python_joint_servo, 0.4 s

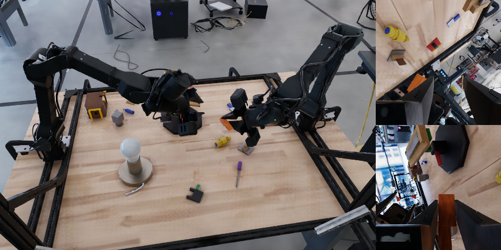R joints 33 84 45 -17 55 145, -48 -123 145, 53 71 -47, -33 -33 -88, 18. L joints -12 105 76 -8 -33 -155, -15 -46 183, 39 -76 -52, 77 -4 63, 32. Camera -659 95 726, 72 -11 -69, -15 -99 0
right.servo_j([0.574, 1.471, 0.780, -0.290, 0.959, 2.523])
right.gripper.move(0.018)
left.servo_j([-0.205, 1.832, 1.322, -0.146, -0.570, -2.708])
left.gripper.move(0.032)

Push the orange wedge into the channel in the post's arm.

right.servo_j([0.585, 1.451, 0.763, -0.301, 0.997, 2.638])
right.gripper.move(0.000)
left.servo_j([-0.280, 1.924, 1.443, -0.196, -0.712, -2.692])
